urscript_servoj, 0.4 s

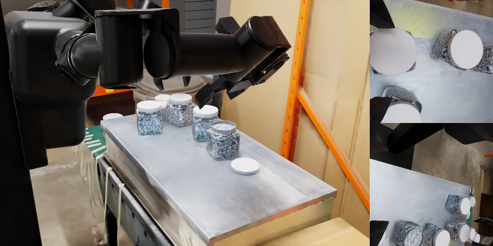R joints -46 -107 45 -112 -56 -6 85, 293 -323 446, -11 68 -72, 99 17 0, 103. L joints -106 61 -104 -111 43 39 -57, 448 180 303, 0 -42 -91, -100 -1 1, 103. Camera -245 -1157 813, 44 81 -39, 88 -48 0
servoj([-0.7995, -1.8738, 0.7816, -1.9525, -0.9705, -0.1123, 1.4898]) # right
rq_move(0) # right
servoj([-1.8421, 1.0719, -1.8231, -1.9303, 0.7511, 0.6817, -0.9891]) # left
rq_move(0) # left

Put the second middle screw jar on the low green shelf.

servoj([-1.8329, 0.8936, -1.7625, -1.8800, 0.8525, 0.7876, -0.9094]) # left
